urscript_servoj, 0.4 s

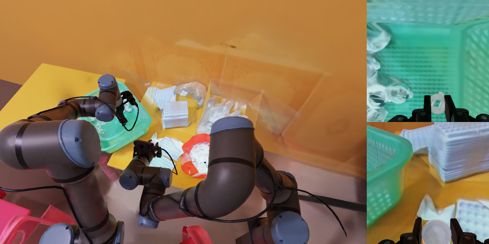R joints -10 -126 -108 -43 35 99, 444 106 36, 80 -22 -55, -27 -96 -1, 38. L joints -88 -114 -106 -51 91 56, 576 271 43, 0 0 -100, -82 -57 0, 20. Camera -92 -25 1046, 55 -2 -84, -4 -100 0
servoj([-0.1685, -2.1950, -1.8861, -0.7462, 0.6117, 1.7288]) # right
rq_move(144) # right
servoj([-1.5442, -1.9880, -1.8441, -0.8852, 1.5966, 0.9814]) # left
rq_move(198) # left

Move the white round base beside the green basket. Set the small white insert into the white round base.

servoj([-0.0233, -2.2187, -1.9382, -0.4370, 0.5893, 1.4336]) # right
rq_move(254) # right
rq_move(255) # left
